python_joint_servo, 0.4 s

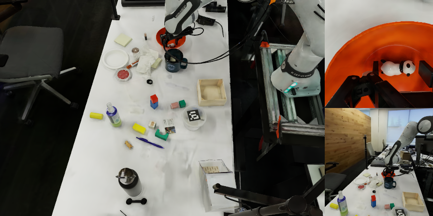R joints -17 55 -10 -98 18 153 22, 569 -292 24, 0 0 -100, 86 50 0, 63. Camera 520 697 1056, 5 -47 -88, -99 -11 1
arm.servo_j([-0.295, 0.960, -0.169, -1.717, 0.313, 2.664, 0.387])
arm.gripper.move(0.063)

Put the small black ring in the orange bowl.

arm.servo_j([-0.291, 0.946, -0.172, -1.730, 0.304, 2.661, 0.400])
